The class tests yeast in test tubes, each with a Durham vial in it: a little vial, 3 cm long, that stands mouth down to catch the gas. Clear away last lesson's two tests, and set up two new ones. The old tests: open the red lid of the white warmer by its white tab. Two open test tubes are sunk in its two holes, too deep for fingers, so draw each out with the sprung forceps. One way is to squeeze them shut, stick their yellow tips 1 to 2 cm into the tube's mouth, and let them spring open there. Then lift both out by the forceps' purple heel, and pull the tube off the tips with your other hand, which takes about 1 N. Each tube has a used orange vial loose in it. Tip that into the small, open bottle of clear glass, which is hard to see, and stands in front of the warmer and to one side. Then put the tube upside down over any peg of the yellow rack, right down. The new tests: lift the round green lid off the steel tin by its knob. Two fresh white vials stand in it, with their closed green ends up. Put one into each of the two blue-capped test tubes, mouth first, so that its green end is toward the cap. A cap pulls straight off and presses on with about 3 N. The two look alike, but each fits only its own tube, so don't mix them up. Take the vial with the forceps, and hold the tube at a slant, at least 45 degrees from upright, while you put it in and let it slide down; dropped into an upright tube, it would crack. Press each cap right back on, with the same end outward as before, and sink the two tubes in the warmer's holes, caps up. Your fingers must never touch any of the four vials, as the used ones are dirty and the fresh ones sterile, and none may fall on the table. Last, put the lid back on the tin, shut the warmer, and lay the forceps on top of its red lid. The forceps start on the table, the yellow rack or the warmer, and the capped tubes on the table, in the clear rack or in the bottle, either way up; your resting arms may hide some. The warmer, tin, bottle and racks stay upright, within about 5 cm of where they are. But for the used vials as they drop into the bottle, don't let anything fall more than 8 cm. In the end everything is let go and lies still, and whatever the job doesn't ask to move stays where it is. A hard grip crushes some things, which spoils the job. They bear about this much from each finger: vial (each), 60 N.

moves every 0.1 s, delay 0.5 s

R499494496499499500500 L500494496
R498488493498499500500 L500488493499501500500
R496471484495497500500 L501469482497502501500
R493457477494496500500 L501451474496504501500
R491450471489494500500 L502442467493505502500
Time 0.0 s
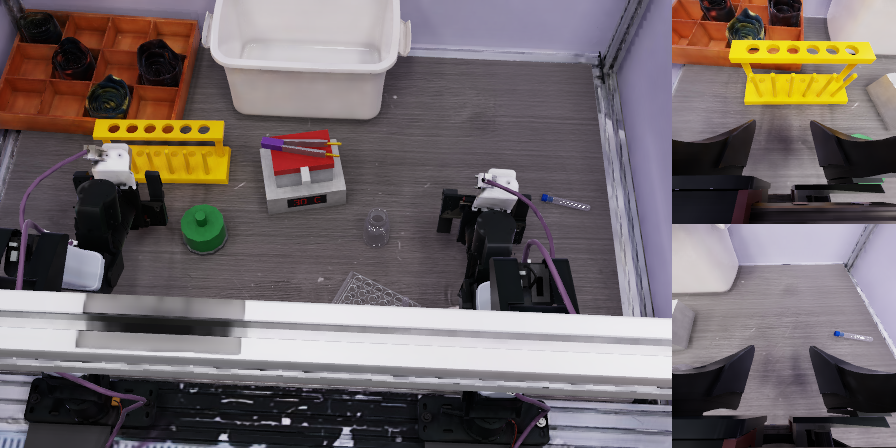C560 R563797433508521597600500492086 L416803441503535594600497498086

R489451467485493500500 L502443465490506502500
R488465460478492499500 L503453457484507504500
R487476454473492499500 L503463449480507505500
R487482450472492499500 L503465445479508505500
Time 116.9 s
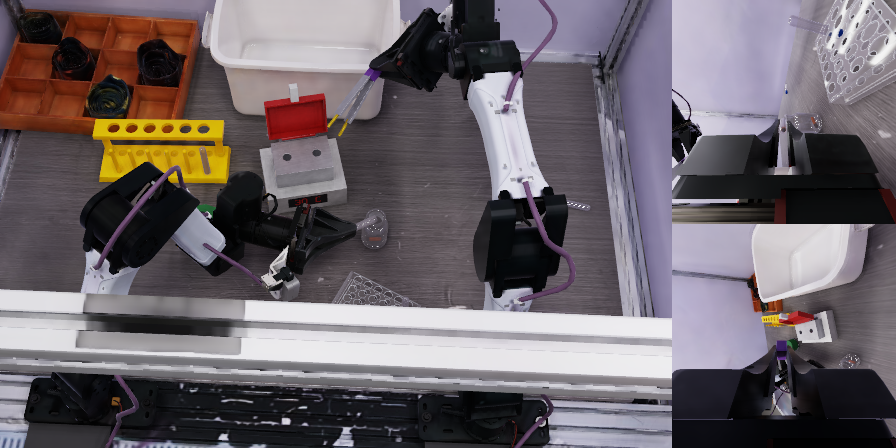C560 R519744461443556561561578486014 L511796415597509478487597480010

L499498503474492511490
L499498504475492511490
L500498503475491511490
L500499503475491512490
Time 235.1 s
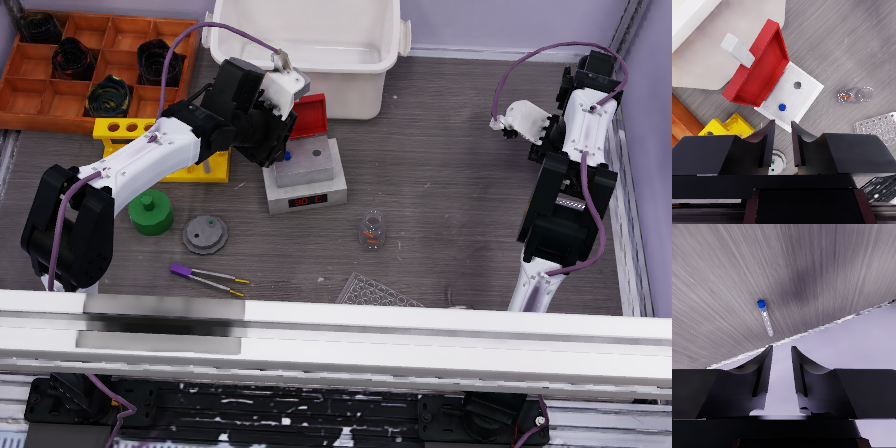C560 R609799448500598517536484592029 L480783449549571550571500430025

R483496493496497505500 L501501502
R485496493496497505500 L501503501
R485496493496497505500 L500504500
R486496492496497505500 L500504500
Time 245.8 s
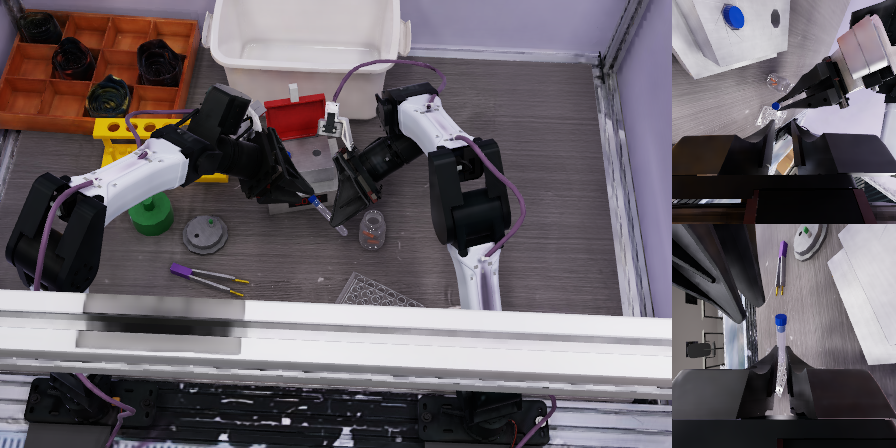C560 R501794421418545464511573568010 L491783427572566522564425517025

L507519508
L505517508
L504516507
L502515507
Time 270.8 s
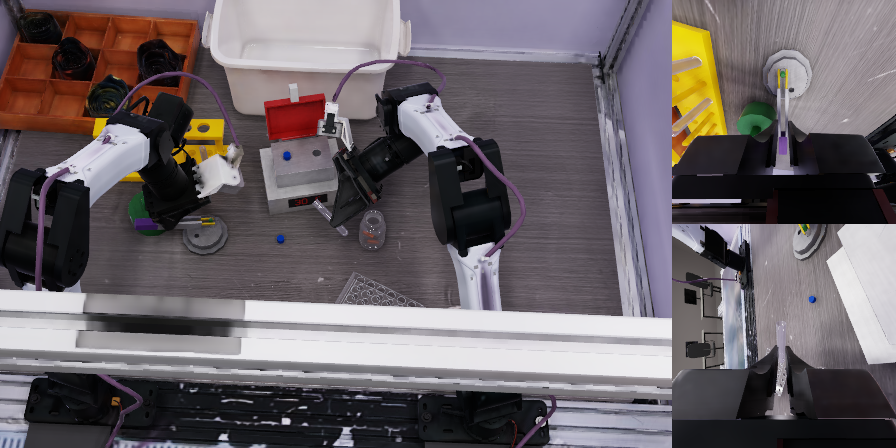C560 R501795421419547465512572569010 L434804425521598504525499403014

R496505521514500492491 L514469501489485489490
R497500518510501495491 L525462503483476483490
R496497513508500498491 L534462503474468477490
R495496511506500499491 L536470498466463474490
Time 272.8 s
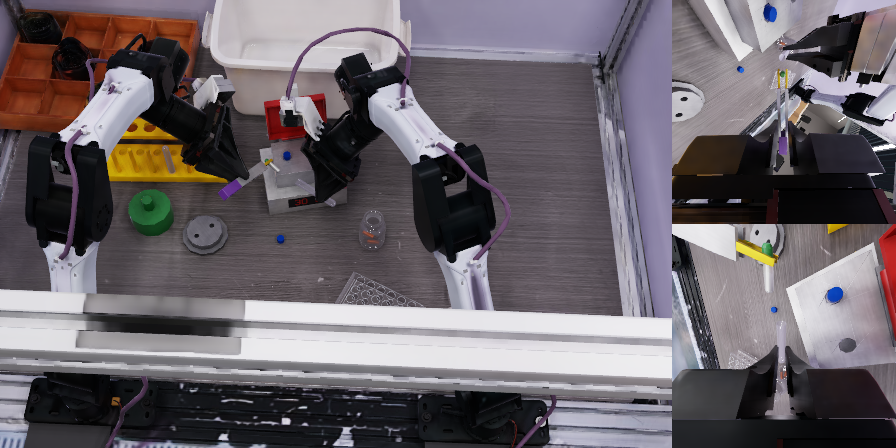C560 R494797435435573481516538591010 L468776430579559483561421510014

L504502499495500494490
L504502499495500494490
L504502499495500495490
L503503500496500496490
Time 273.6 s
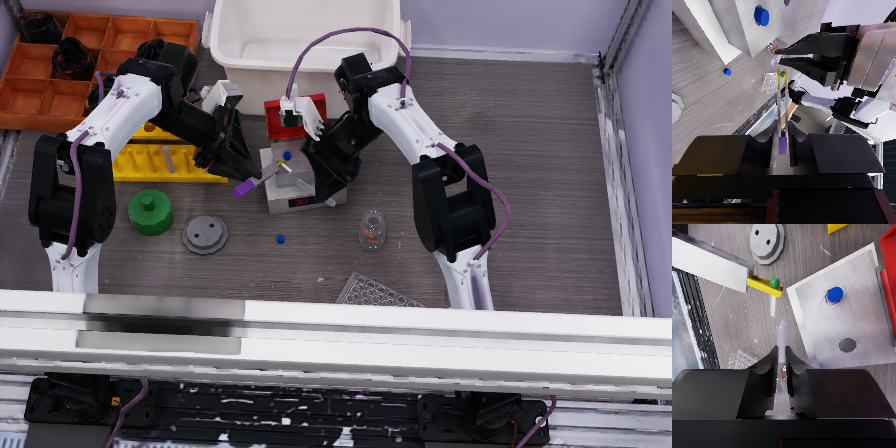C560 R494797435435573481516538591010 L472776430583553482556419517014

hold
hold
L499501500501499500490
L498502500501498500490
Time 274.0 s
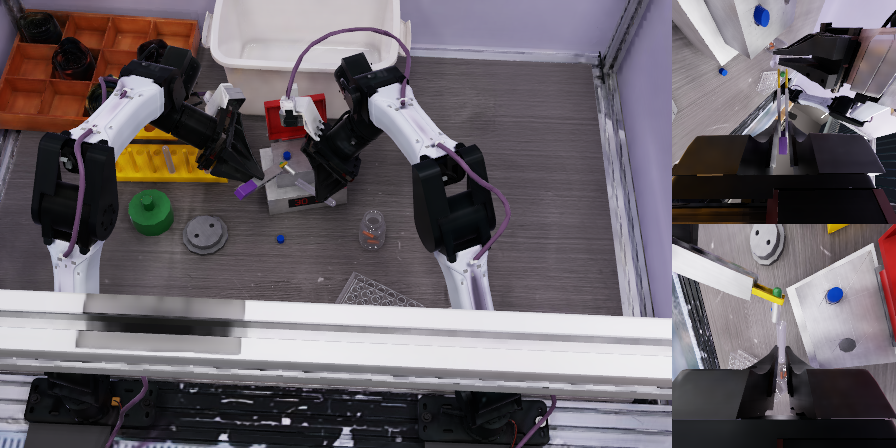C560 R494797435435573481516538591010 L473777430584550481553418519014

L498505499502495499490
L498504498503492498490
L499501499506490496490
L500492503509489495490
L501486508512491495490
L502486510511493495490
L503489509509494496490
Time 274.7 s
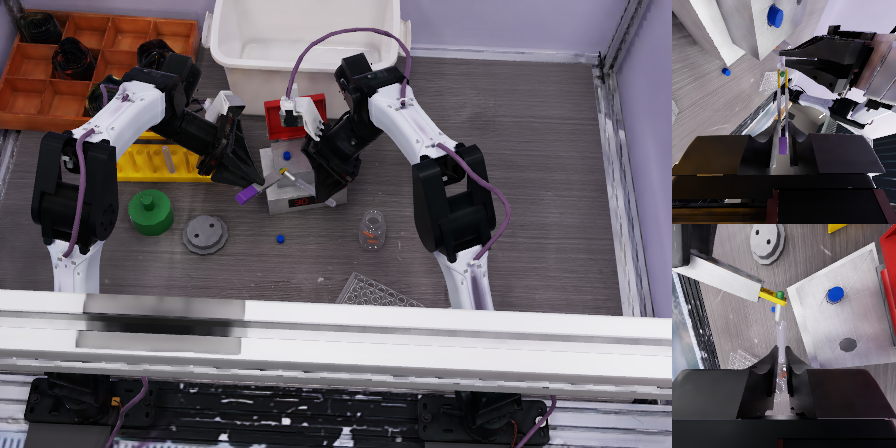C560 R495797434435573481516538591010 L473781429584550480554419523014

L503490507507496497490
L503489505507498498490
L503486505507499498490
L503486503507500498490
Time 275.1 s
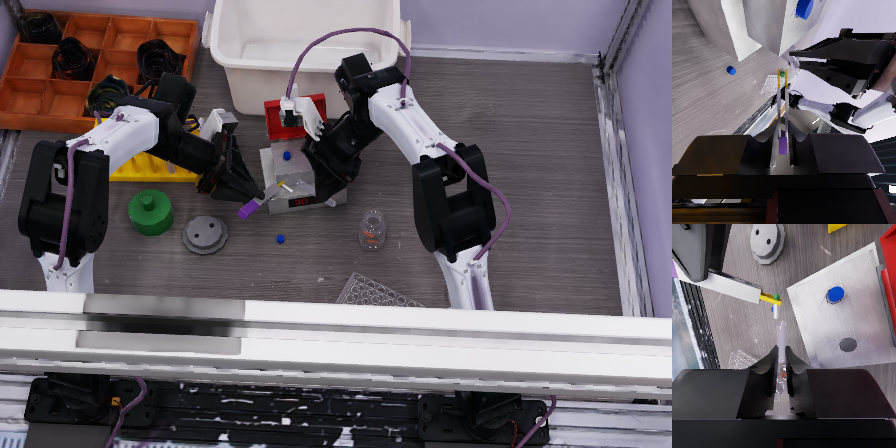C560 R495797434435573481516538591010 L473785426586549487550418527014

L502487503506500499490
L501487502506500499490
L501487502506500499490
L501487502506500499490
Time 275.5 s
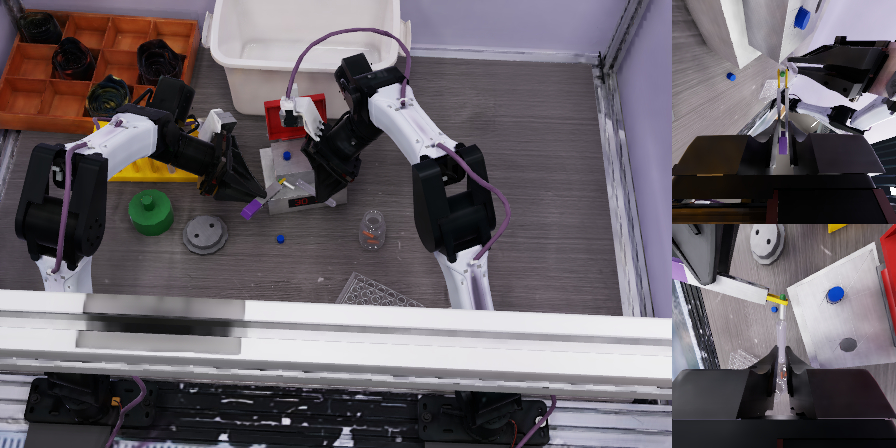C560 R495797434435573481516538591010 L474786427587548491548417528014

L501487502506500499490
L501488502505500499490
L501490502504500499490
L501495502
L500499502
L500500502
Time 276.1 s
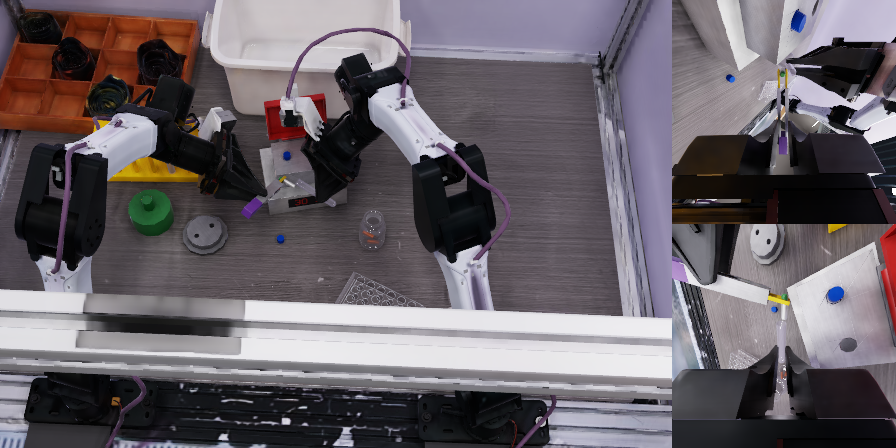C560 R495797434435573481516538591010 L474785428588547492548416527014

hold
hold
hold
hold
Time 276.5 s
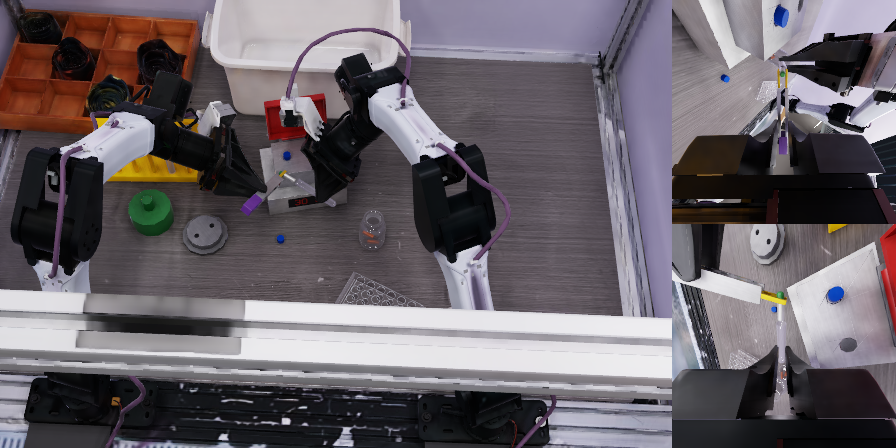C560 R495797434435573481516538591010 L474782428588547494547415524014

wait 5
L500502500
L500502500
L500502500
L500502500
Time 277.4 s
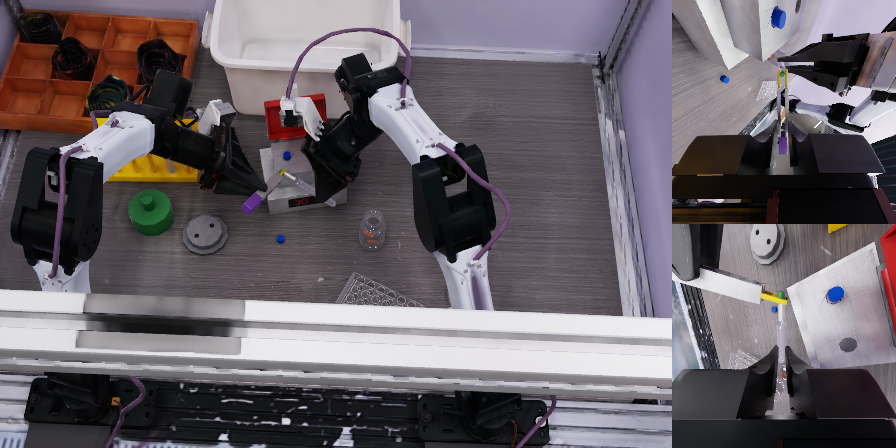C560 R495797434435573481516538591010 L474782428588547494547415523014

L500502500
hold
hold
L500502500
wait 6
L500502500
L500502500
L501503499
L501503499
L502503498
L502504497
L503504497
L503505496499501501490
L503506496
L503506496
L502506497
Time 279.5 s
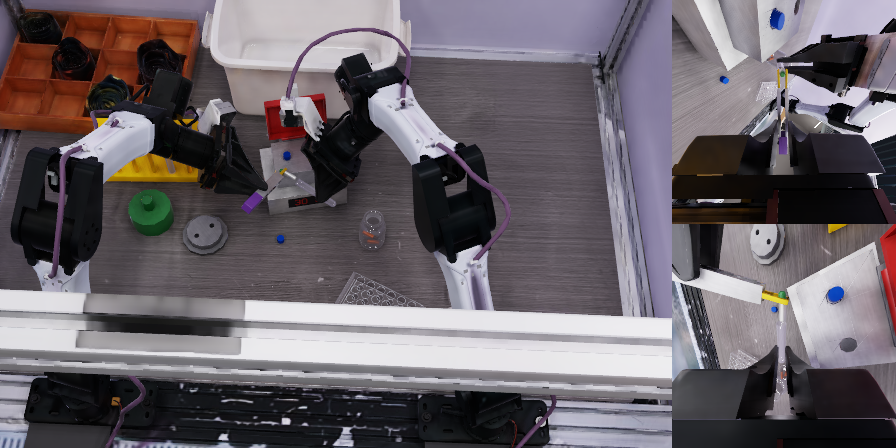C560 R495797434435573481516538591010 L474782428588546494546415523014

L501506498499501501490
L501506498
L501506497
L501504497
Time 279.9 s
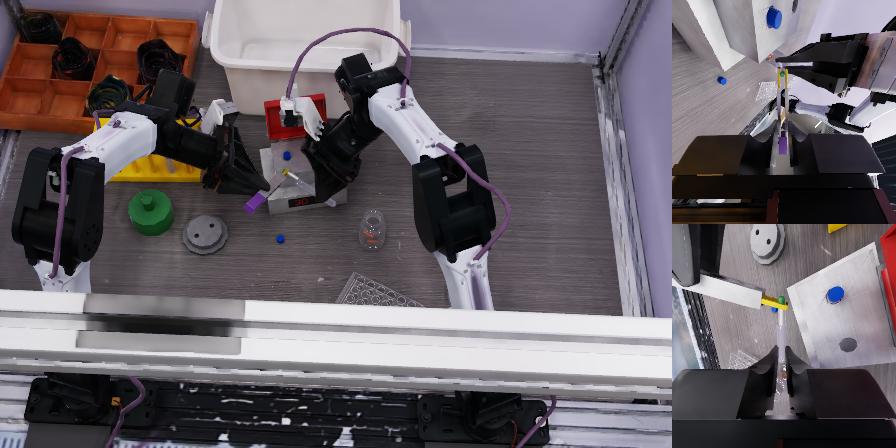C560 R495797434435573481516538591010 L475782428588546494546414523014

R499499502 L501503498
R499499502 L501502498
R499499502 L501502498
R499499503 L500502498
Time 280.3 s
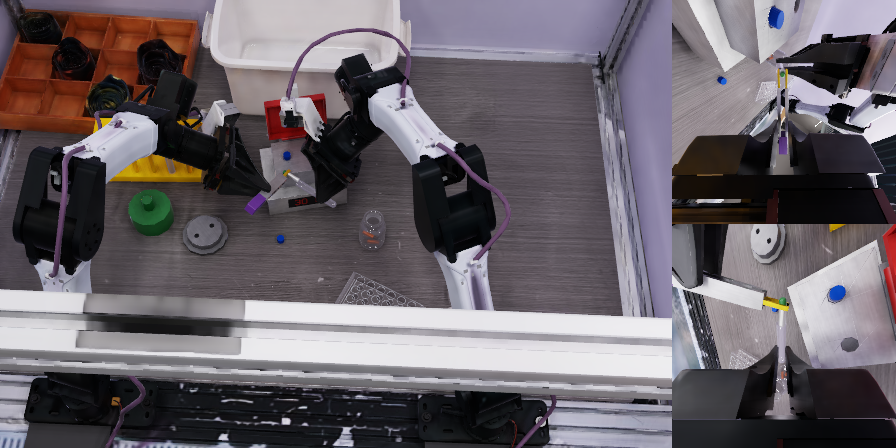C560 R495797434435574481516538591010 L476782428588546493547415523014

R499499503 L500502498
R499499503 L500502498
R499499503 L500501498
R499499503 L500501498
R499499502 L498499500
L496498502
L497498502
L497498502
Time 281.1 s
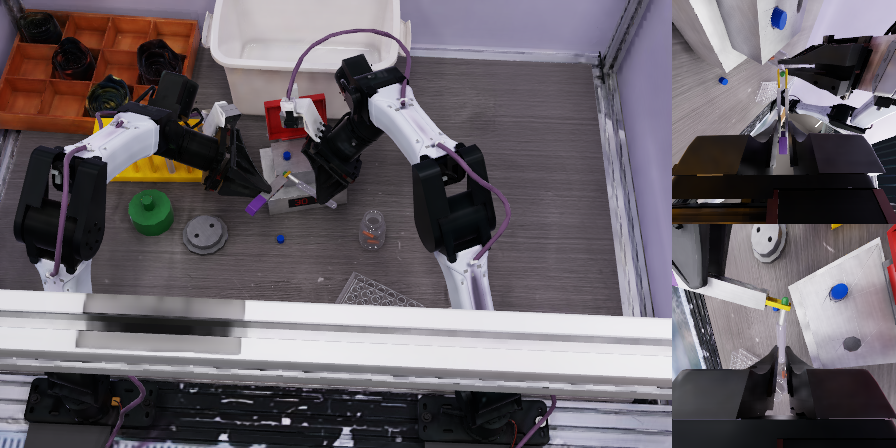C560 R495797434435574480516539591010 L476783428588547493547415523014

L497498502
L497498502
L498498502
L498498502
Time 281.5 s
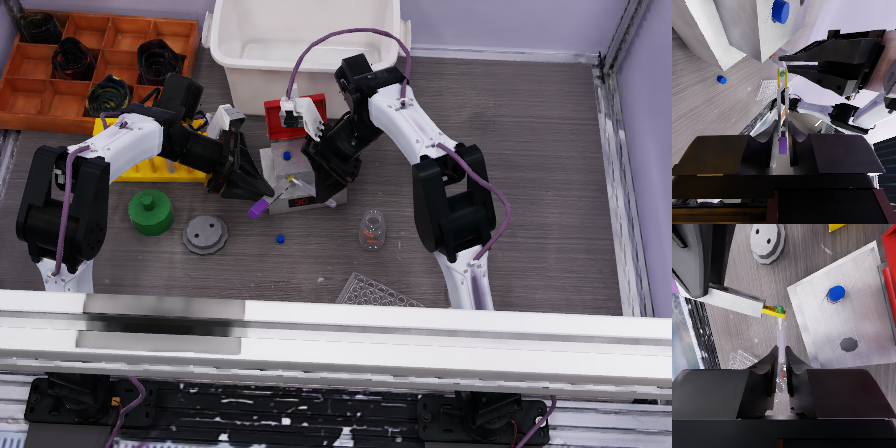C560 R495797434435574481516538591010 L477784426588547491548415523014

L498498501
L499499501
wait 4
L500500501
L502501500500501500490
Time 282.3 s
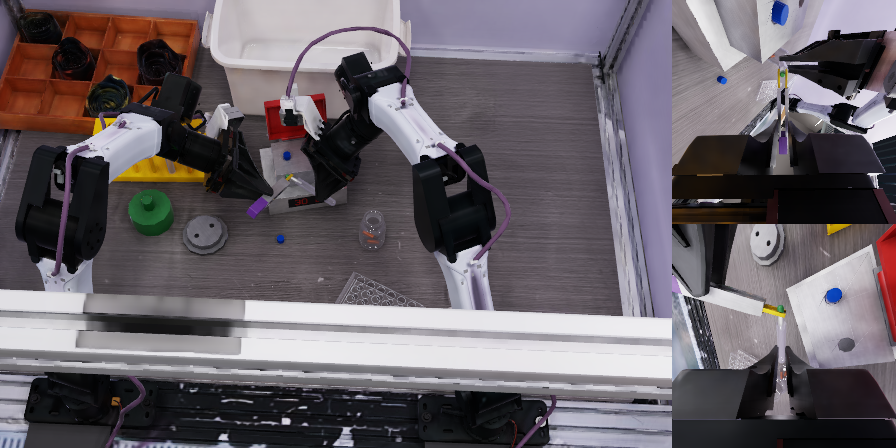C560 R494796435435573481516537591010 L477783427588547491547415523014

L505502498
L506502498
L508503498500502501490
L510504497499503501490
L511505496499503501490
L511505497499503501490
L511505498499503501490
L510505498499503501490
L509505499
L509505499
L508505499
L508505499
L507504499
L504503499
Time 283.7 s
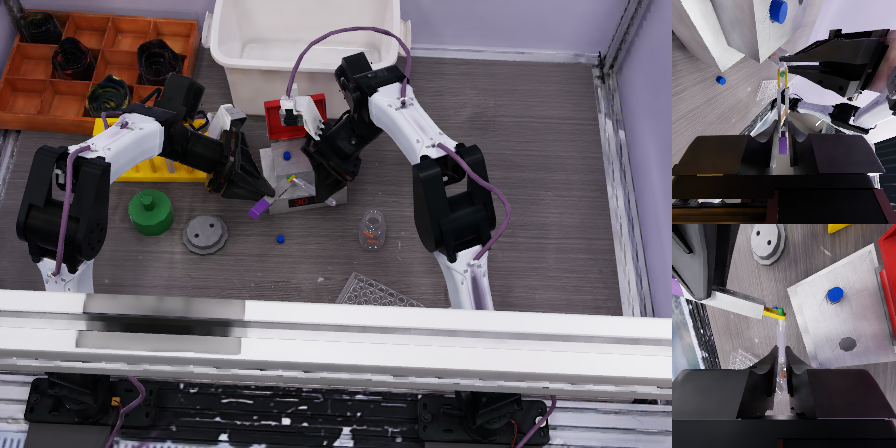C560 R495796434435573481516538591010 L477784426588547491548415522014

L502502499
L502502499
L502502499
L502502499
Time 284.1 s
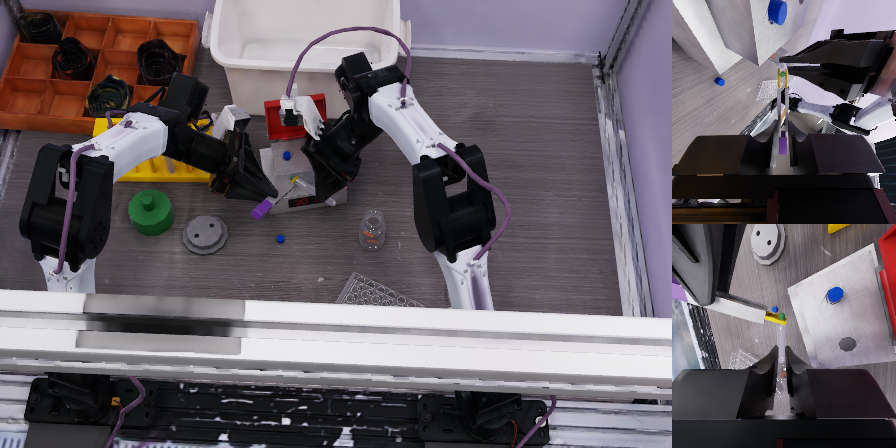C560 R495796434435574481516538591010 L479784426587547489548415522014

R498500500 L501502499
R498500500 L501501499
R498500500
R498499500
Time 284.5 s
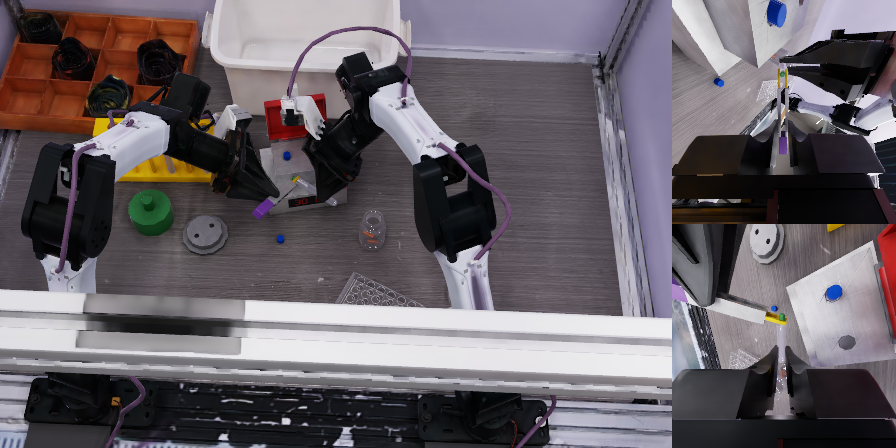C560 R495796435435574481517538591010 L479784427587547489549415522014

R498499500
R498499500 L501500499500500500509
R498499500
R498499500
hold
L496499503
L496498503
L497499502
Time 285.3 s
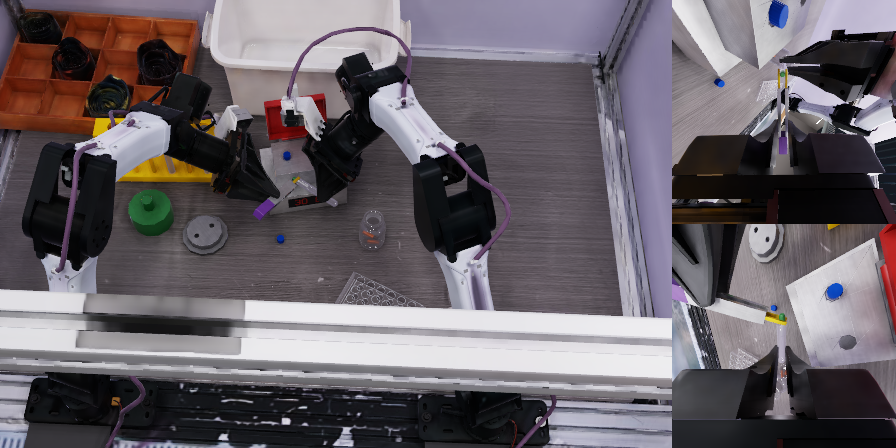C560 R495797434436574481517538591010 L479785426587548488549416522014

L497498502
L497498500
L496497498
L494495495
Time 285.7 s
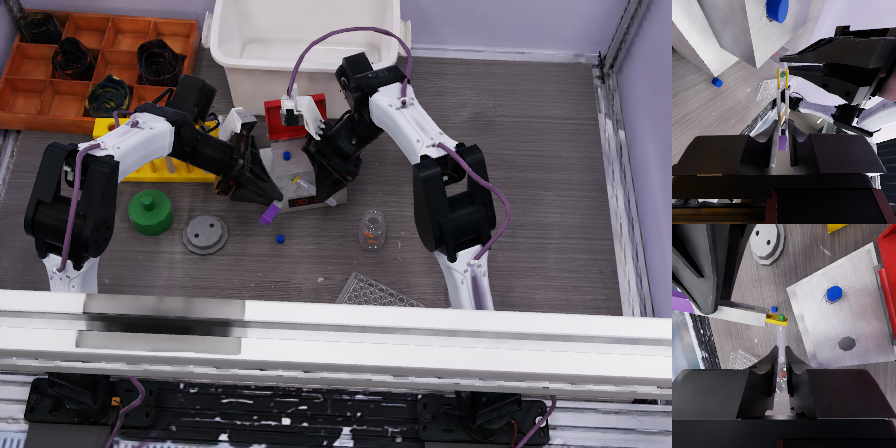C560 R495796435435573481516538591010 L480785425587548487550416522015

R502501499 L491493492
R502501500 L490490489
R502501500 L490487487
R502501499 L492484488
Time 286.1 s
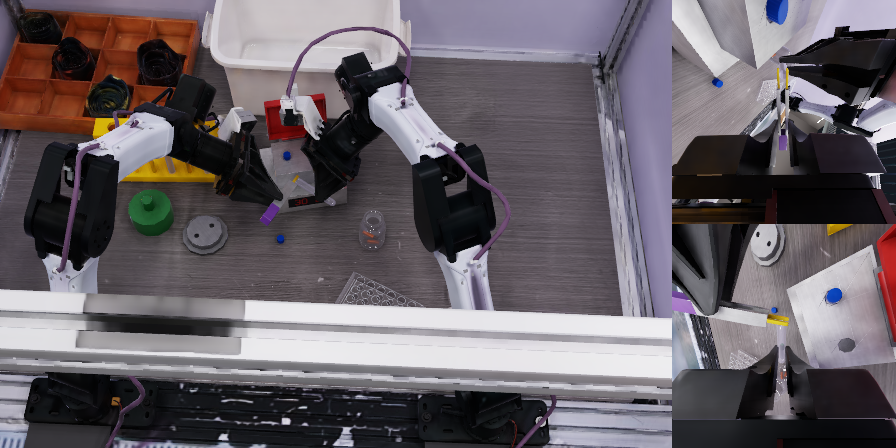C560 R494796435434573481516538591010 L480785426587548488549416522015

R502501499 L492483488502500498500
R502501499 L492484489
R502501499 L491486488
R502501499 L493486491
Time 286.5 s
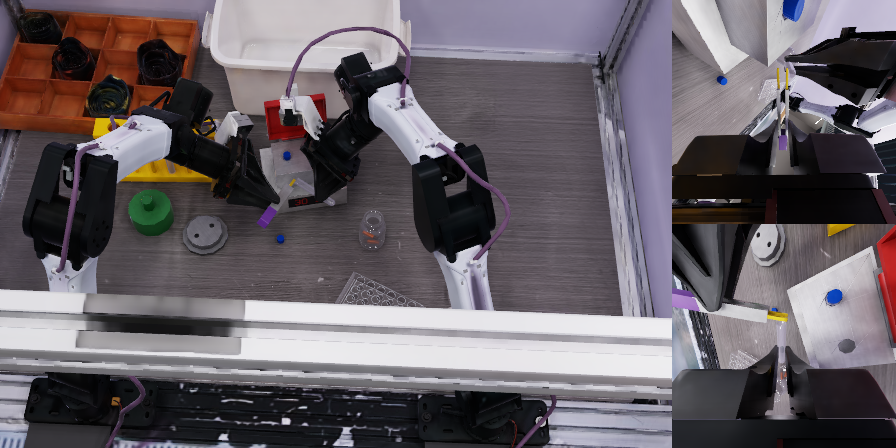C560 R494796435434573481516538591010 L479786425587548487550417524015

R502501499 L493487491
R502501499 L494487491
R502501499 L494488492
R502501499 L495488493
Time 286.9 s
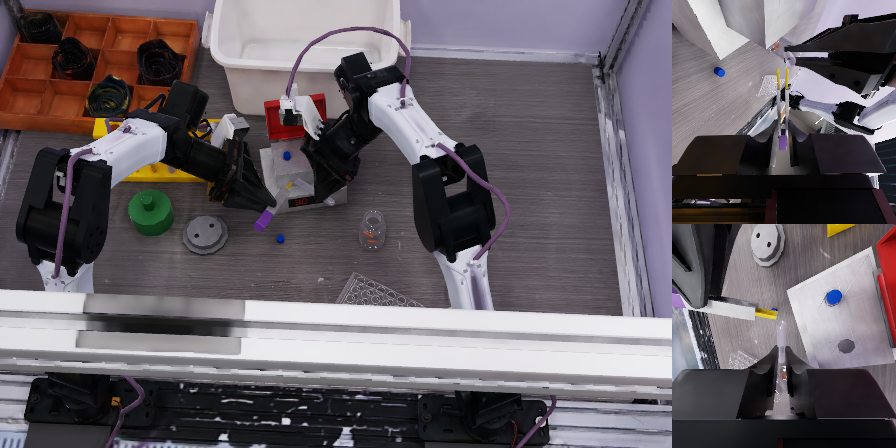C560 R494796435434573481516538591010 L478785422587548488550417524015

R502501499 L495488494
R502501499 L496488495
R502501499 L496488495
L496489495
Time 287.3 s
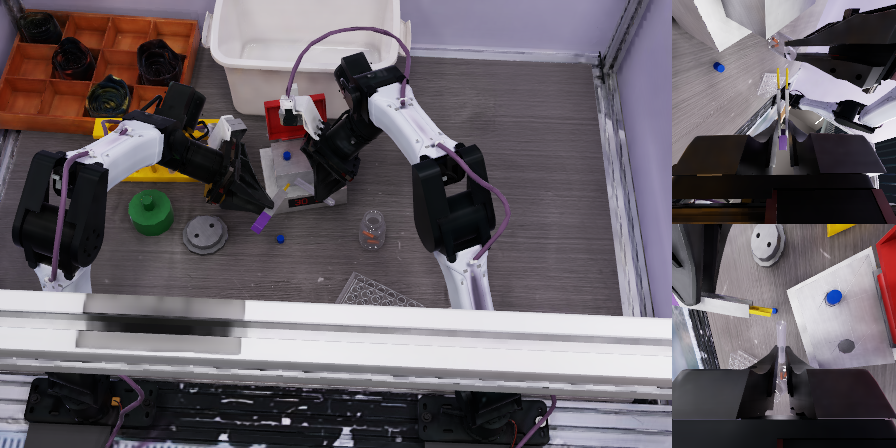C560 R494796435434573481516538591010 L477784421587548488550417524015

L496490495
L498493496
L499497497
hold
hold
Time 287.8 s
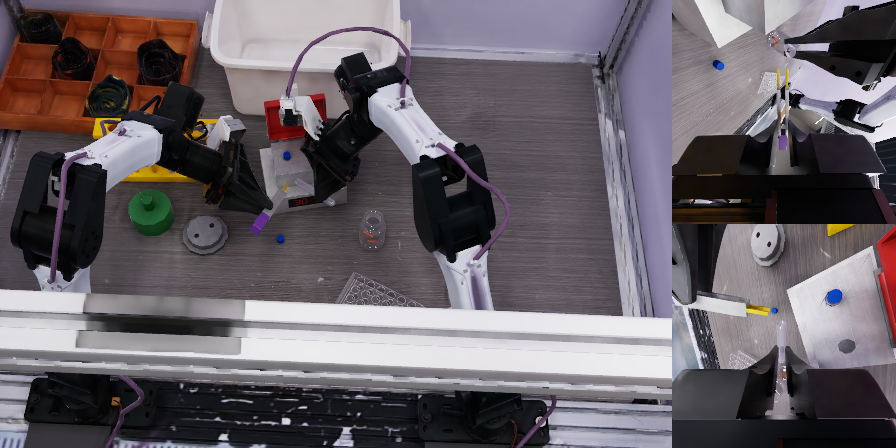C560 R494797434434573481516538591010 L476783420587548488550416524015

hold
hold
hold
hold
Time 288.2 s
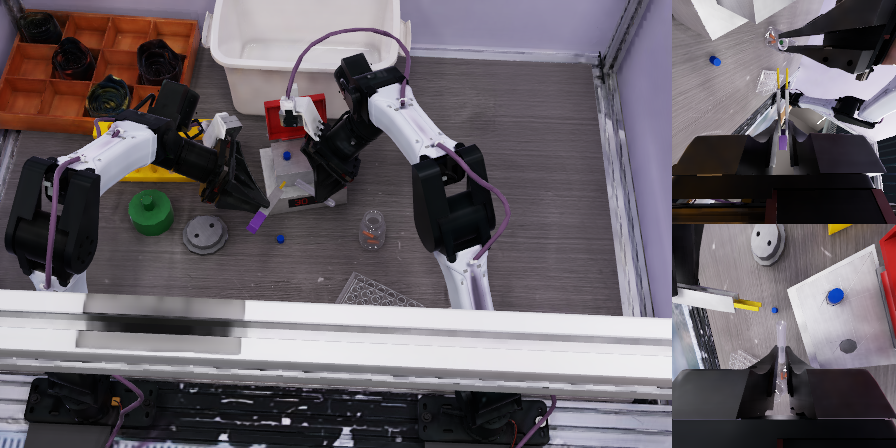C560 R494797434434573481516538591010 L475781420587548489549416522015

hold
hold
L501503500499500502490
L502504499498500505490
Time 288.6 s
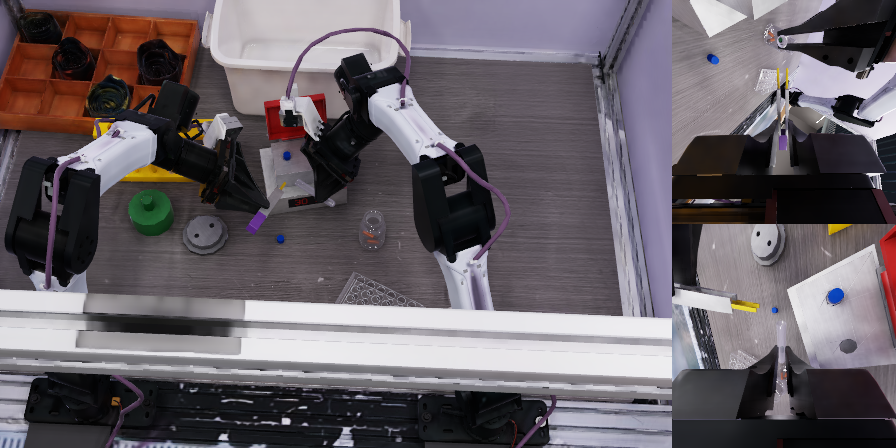C560 R494797434434573481516538591010 L476781419587547488549415522015

L502508497495498511487
L503512496492496517488
R504497502500501501491 L504515497491495523488
R508495502500502503491 L505515499491494526488
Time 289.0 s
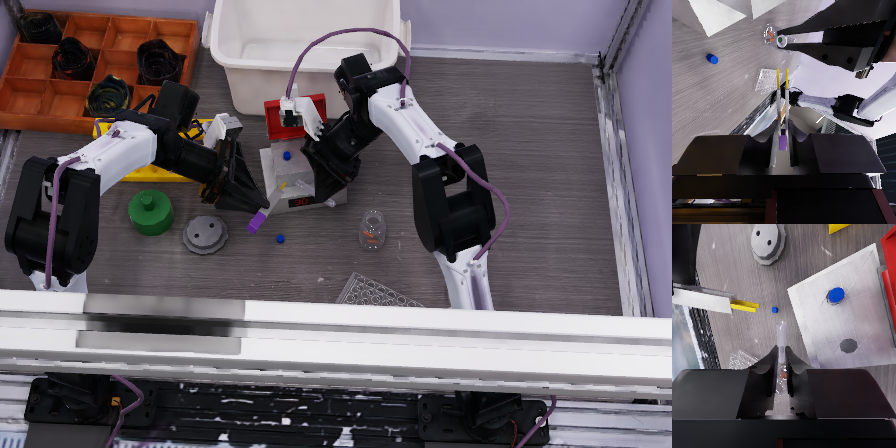C560 R494797434435573481516538591010 L476781419588547488548415522014

R514490502499504507491 L504516500491492528490
R519484502498505512491 L502521500491490530490
R520476504499505516491 L500524499491489532490
R518471506501505520491 L500525499492489532490
